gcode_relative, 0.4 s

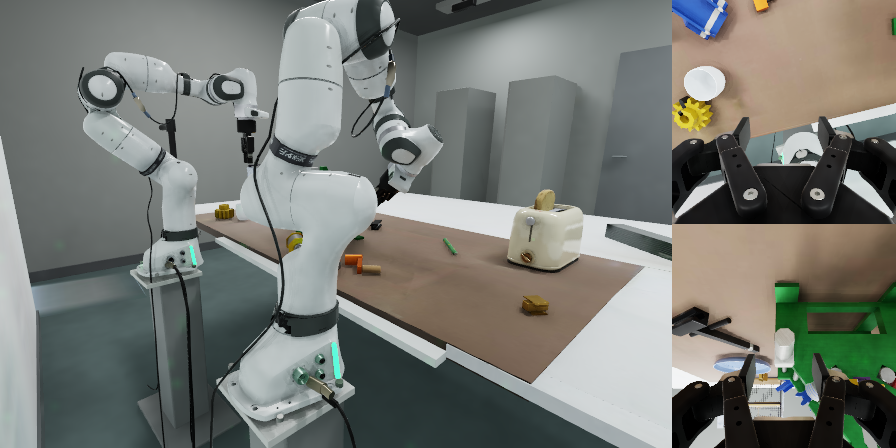R 502 -71 130, -2 71 -71, -100 -3 0, 54. L 280 410 272, -1 0 -100, -26 -97 0, 67. Camera -346 -914 327, 62 75 -22, 77 -64 0

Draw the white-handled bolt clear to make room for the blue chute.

T1 G91 G1 X-0.9 Y17.8 Z-18.3 A0.2 B-0.5 C0.0 S54.4
T2 G91 G1 X0.0 Y0.0 Z0.0 A0.0 B0.0 C0.0 S68.1
